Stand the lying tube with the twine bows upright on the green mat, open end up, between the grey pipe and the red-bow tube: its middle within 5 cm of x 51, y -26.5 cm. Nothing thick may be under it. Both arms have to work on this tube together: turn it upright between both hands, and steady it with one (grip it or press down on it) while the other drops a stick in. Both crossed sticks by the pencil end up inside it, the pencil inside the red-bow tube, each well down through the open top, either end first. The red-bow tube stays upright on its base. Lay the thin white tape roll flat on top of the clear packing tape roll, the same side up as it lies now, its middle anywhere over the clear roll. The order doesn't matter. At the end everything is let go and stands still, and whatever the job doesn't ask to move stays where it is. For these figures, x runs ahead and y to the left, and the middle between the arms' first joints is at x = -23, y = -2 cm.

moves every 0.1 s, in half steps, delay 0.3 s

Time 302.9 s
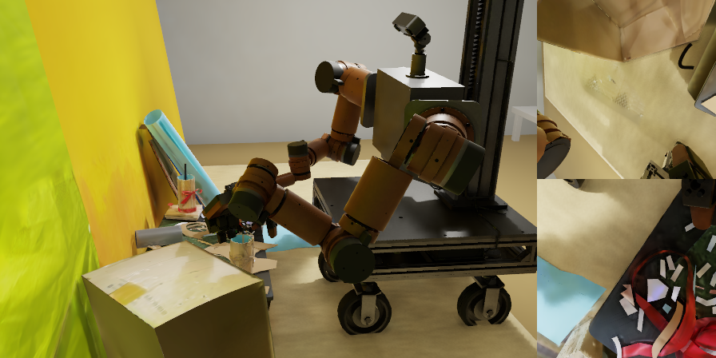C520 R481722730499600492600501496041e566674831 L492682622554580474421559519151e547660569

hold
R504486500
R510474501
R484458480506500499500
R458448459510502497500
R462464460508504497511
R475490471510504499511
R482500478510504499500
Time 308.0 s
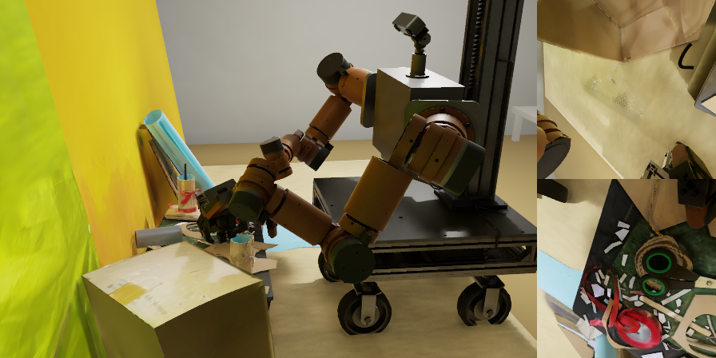C520 R461721709507597522599496485060e531662797 L492682622554580474421559519151e547660569

R500504500e490492499
R500500500
R500500500
hold
hold
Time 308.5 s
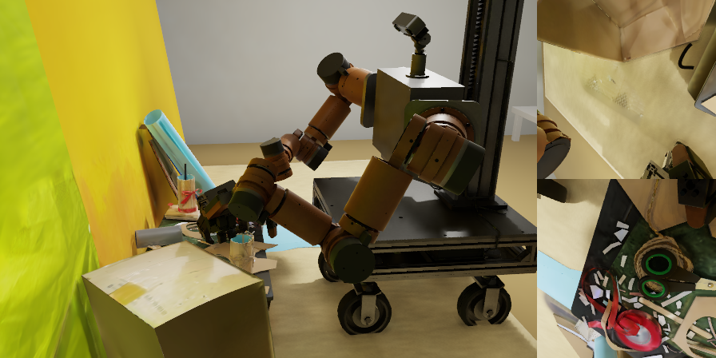C520 R461722709507597522599496485060e530661797 L492682622554580474421559519151e547660569

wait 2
R500504500
R500504500
hold
R498502502
R494502503
R485500507
R481500508
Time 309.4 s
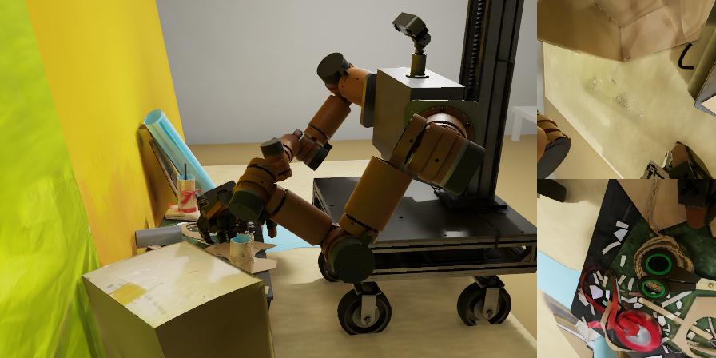C520 R461722709507597522599496485060e530661796 L492682622554580474421559519151e547660569

R479500510
R477500510
R485500507
R487500505
R483500506
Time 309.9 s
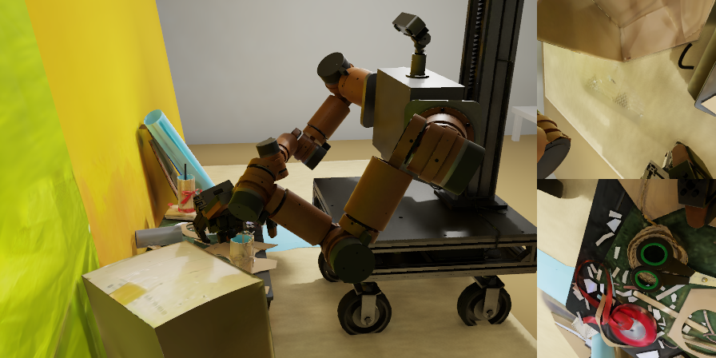C520 R456723711507597522599496485059e529660797 L492682622554580474421559519151e547660569

R483500506
R487500507
R487500507
R487500505
R489500505
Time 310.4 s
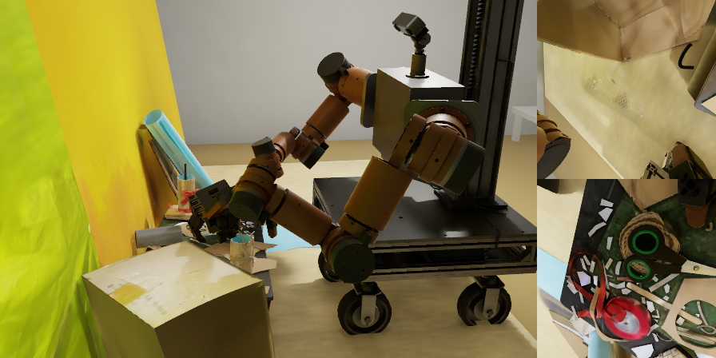C520 R453723712507597522599496485059e527659798 L492682622554580474421559519151e547660569

R494500503
R494500503
R492500503
R492500503
R494500503
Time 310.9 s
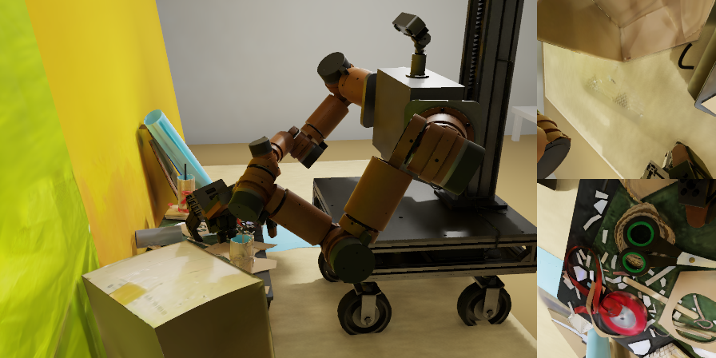C520 R450723713507597522599496485059e526658798 L492682622554580474421559519151e547660569

R494500503
R494500503
R496500502
R496500502
R494500501
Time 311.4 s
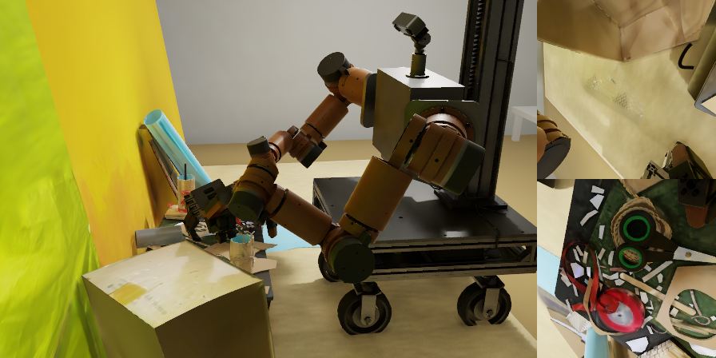C520 R448723714507597522599496485059e525657798 L492682622554580474421559519151e547660569

R494500501
R496500502
R496500504
R496500504
R496500502
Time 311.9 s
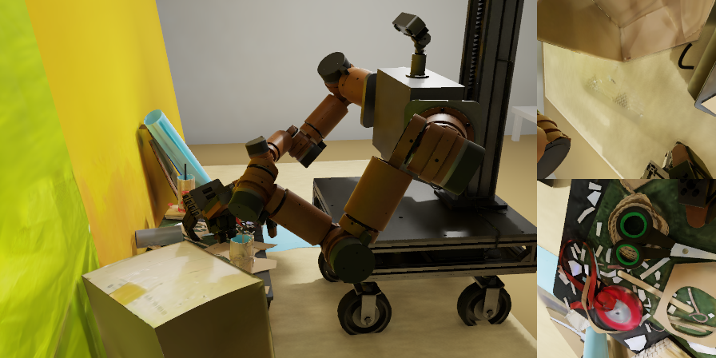C520 R447723714507597522599496485059e525657798 L492682622554580474421559519151e547660569

R496500502
R496500502
R496500502
hold
hold
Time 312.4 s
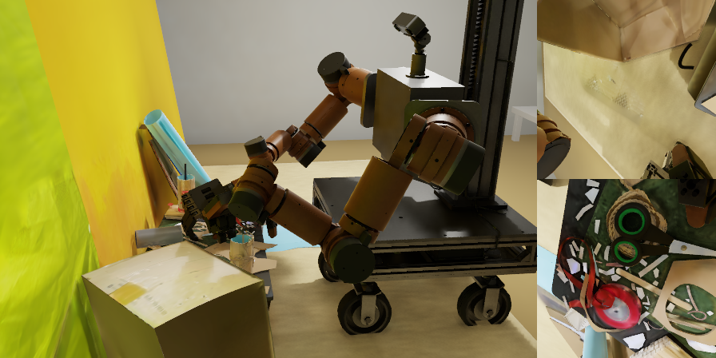C520 R446723715507597522599496485059e524657798 L492682622554580474421559519151e547660569

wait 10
R500494500
R500488500
R504484498500500500486
R510484497500500500486
R509490495500500500480
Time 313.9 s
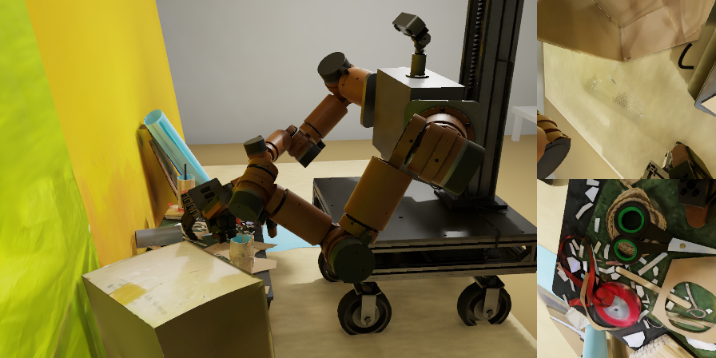C520 R446722715507597522599496485060e524657798 L492682622554580474421559519151e547660569

R506496497500500500480
R504498498e510510499
R504498498e512510499
R506500497
R504498496
